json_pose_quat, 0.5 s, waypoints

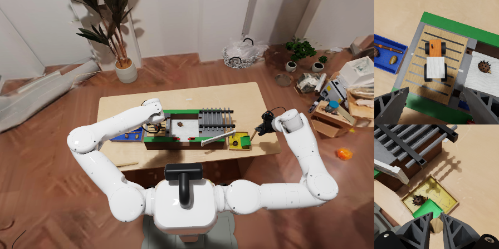R 419 -407 205, 37 38 -85, 66 -75 -5, 12. L 472 153 238, 35 11 -93, 28 -96 0, 62. Camera -173 -20 1273, 52 0 -86, -4 -100 -2
{"right": {"position": [0.419, -0.407, 0.205], "rotation": [0.119, -0.902, -0.332, -0.249], "gripper": 0.012}, "left": {"position": [0.472, 0.153, 0.238], "rotation": [0.028, -0.972, -0.141, -0.186], "gripper": 0.062}}

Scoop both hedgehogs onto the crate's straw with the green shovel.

{"right": {"position": [0.418, -0.426, 0.212], "rotation": [0.148, -0.897, -0.320, -0.265], "gripper": 0.000}}
